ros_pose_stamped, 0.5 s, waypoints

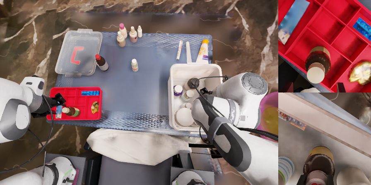R 413 -382 130, 0 0 -100, -85 -52 0, 27. L 322 322 193, 0 0 -100, 69 -73 0, 55. Camera 264 -94 862, 24 6 -97, 9 -100 -4
right_pose: {position: {x: 0.4125, y: -0.3816, z: 0.1300}, orientation: {x: 0.873, y: -0.488, z: 0.002, w: 0.001}}
right_gripper: {position: 0.0271}
left_pose: {position: {x: 0.3218, y: 0.3220, z: 0.1934}, orientation: {x: 0.929, y: 0.370, z: 0.000, w: 0.001}}
left_gripper: {position: 0.0549}

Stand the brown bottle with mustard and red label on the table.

right_pose: {position: {x: 0.4121, y: -0.3813, z: 0.1898}, orientation: {x: 0.894, y: -0.447, z: 0.000, w: 0.003}}
right_gripper: {position: 0.0001}
left_pose: {position: {x: 0.3219, y: 0.3229, z: 0.1934}, orientation: {x: 0.929, y: 0.370, z: 0.000, w: 0.001}}
left_gripper: {position: 0.0555}
